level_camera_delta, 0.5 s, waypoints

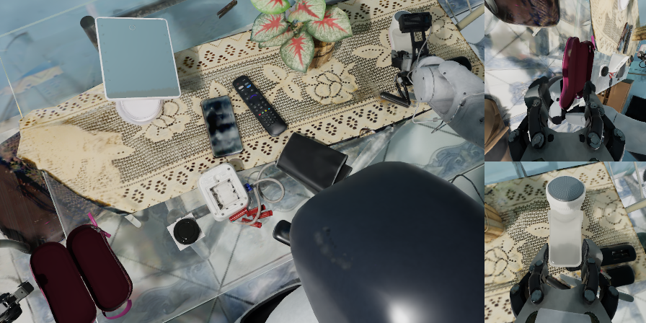R 421 1128 692, -4 67 74, 100 -4 9, 59. L -474 1104 82, 32 72 61, 64 -65 42, 59. Camera 1200, 0 94 33, 100 0 0

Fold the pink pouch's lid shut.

R491523541501501501460 L500500500500500500501
